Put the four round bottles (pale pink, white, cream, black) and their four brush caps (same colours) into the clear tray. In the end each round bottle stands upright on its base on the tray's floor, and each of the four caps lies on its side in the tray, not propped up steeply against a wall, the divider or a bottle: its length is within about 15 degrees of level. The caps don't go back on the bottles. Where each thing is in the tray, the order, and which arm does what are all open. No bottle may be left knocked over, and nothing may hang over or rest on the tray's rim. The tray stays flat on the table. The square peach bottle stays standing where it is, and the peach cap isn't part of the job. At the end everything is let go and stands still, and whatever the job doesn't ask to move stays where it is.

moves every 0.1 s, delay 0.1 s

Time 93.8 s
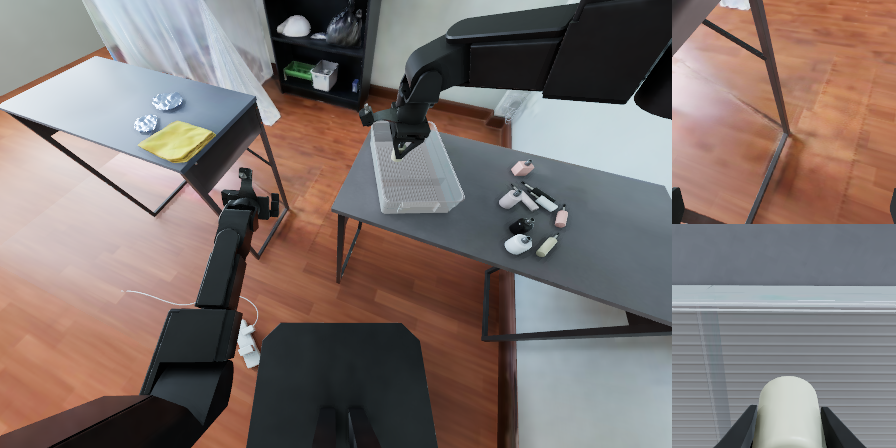C560 R539592350500600501500499600029e589510304 L443628348494552585599513500099e434606230

R495523500499500499504
R496522498
R495521497
R495519497499499499490
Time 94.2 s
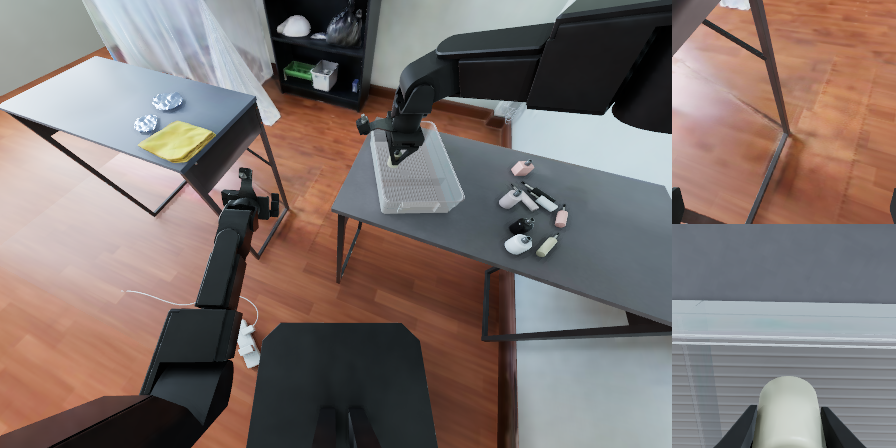C560 R539597350500600500499500600029e587513305 L443628348494552585599513500099e434606230

R495518497
R496518496499499499504
R496518496
R497518496
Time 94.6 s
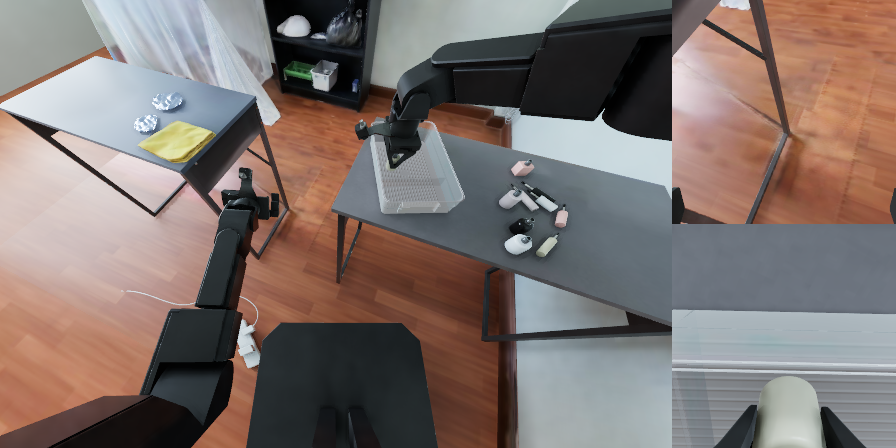C560 R538600350500600501499499600029e586515305 L443628348494552585599513500099e434606230

R497515497
R496513496
R496511496
R496511496
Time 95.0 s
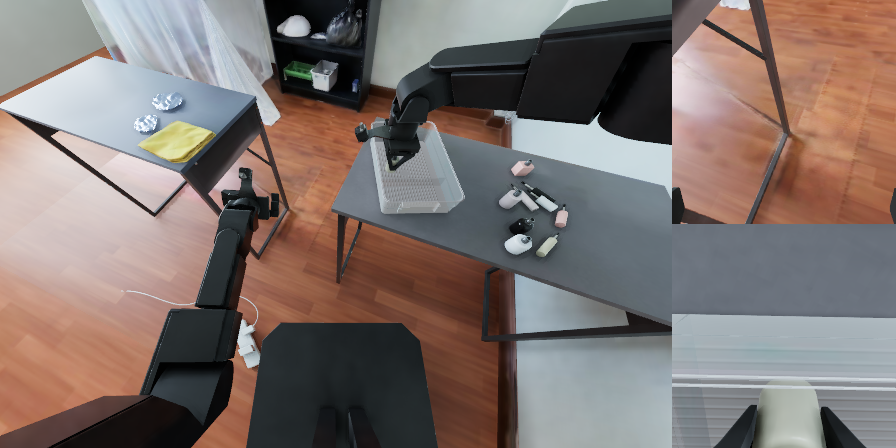C560 R538602350500600501499499600029e586516305 L443628348494552585599513500099e434606230

R496511496
R496511496498499499490
R498509496499499499504
R500505499
R501502499
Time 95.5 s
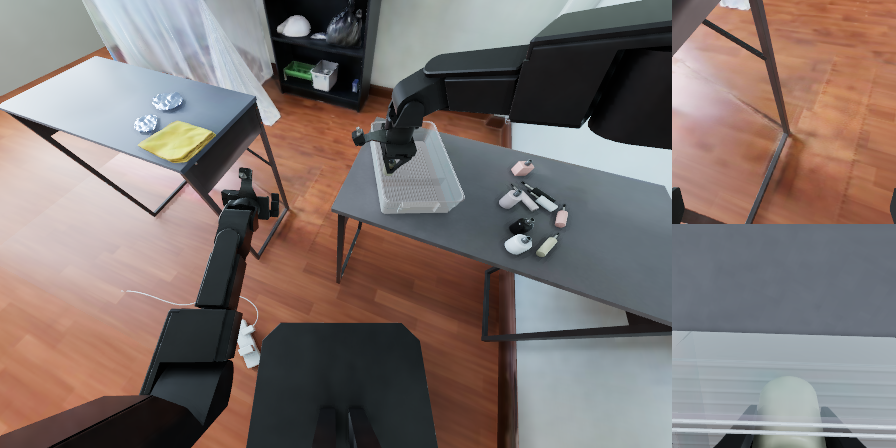C560 R537604350500600500498500600029e585517306 L443628348494552585599513500099e434606230

hold
R501502499499500500490
hold
R501501500500500500504
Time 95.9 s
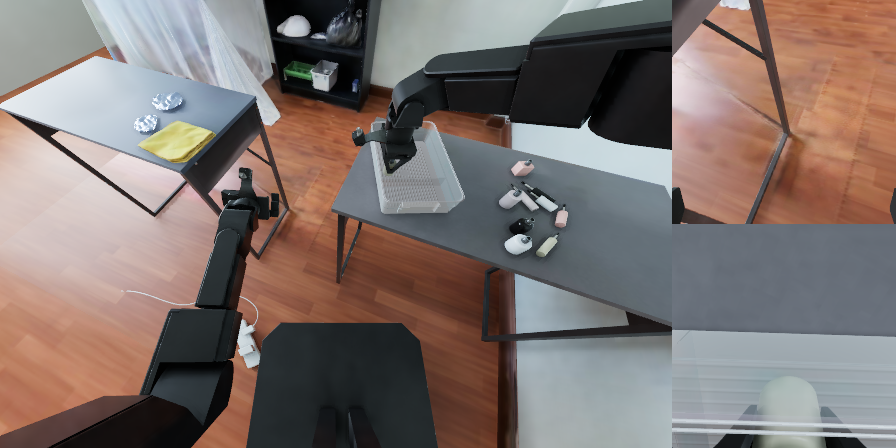C560 R537604350500600500498500600029e585517306 L443628348494552585599513500099e434606230

hold
hold
R500500499500500500517
R500499500500500500517
